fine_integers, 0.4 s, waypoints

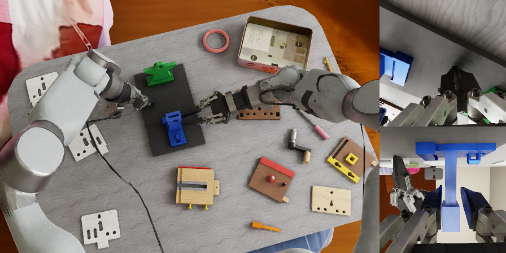R 513 -35 97, 0 96 -26, -100 0 0, 24. L 603 42 52, 1 -48 -88, 87 44 -23, 0. Camera 106 63 1254, 31 -9 -95, -26 -97 0
51307,-3492,9729,-13974,14074,10705,2450,60268,4183,5195,14047,24426,-6175,0

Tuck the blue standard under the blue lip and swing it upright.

51383,-4426,10232,-13999,14000,10726,2466,59788,4638,4183,14103,24590,-6018,53
